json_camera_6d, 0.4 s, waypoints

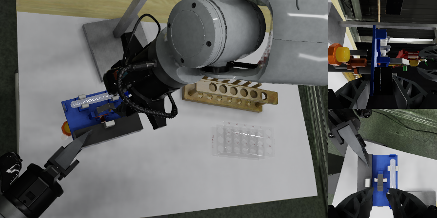R -76 -17 663, -57 30 76, -33 -94 12, 25. L -138 53 712, 60 -68 42, 35 -25 -90, 26. Camera 924, 37 -24 -90
{"right": {"position": [-0.076, -0.017, 0.663], "rotation": [-0.754, 0.180, -0.632, -0.328, -0.937, 0.124], "gripper": 0.025}, "left": {"position": [-0.138, 0.053, 0.712], "rotation": [-0.720, -0.688, -0.093, 0.352, -0.246, -0.903], "gripper": 0.026}}

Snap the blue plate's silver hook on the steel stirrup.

{"right": {"position": [-0.068, -0.021, 0.653], "rotation": [-0.755, 0.178, -0.631, -0.326, -0.937, 0.126], "gripper": 0.025}, "left": {"position": [-0.137, 0.051, 0.711], "rotation": [-0.719, -0.688, -0.096, 0.350, -0.240, -0.905], "gripper": 0.000}}
